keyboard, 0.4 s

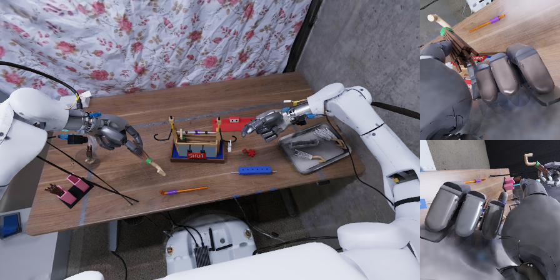R 125 573 419, -77 4 -63, 22 -92 -32, 28, tips -46 -136 236, -45 -174 240, -20 -140 138, -1 -141 133, 16 -150 128. L -215 547 334, 50 66 -56, -19 72 67, 14, tips -80 149 211, -81 177 216, -43 153 124, -25 150 119, -9 162 112. Camera 878, 0 83 57, 100 0 0

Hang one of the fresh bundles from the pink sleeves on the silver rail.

R> a11 s7 k8 e1 j3 z2 L> d43 r14 w8 k2 e3 l7 x14
